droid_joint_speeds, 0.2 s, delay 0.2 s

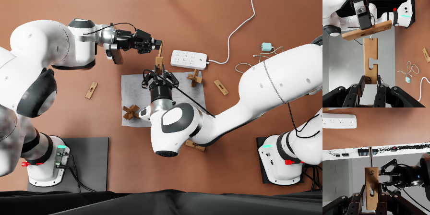R joints 36 17 55 -123 -92 92 -44, 265 25 321, 97 5 -25, -4 100 6, 27. L joints 87 -23 -116 -134 -119 85 -130, 375 27 313, -17 -99 0, 1 0 -100, 27. Camera -165 29 1102, 33 -1 -94, -1 -100 1

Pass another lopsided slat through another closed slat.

[-0.01, 0.01, -0.02, 0.01, -0.03, 0.03, 0.00, 1.00, 0.00, 0.00, 0.00, 0.00, 0.00, 0.00, 0.00, 1.00]
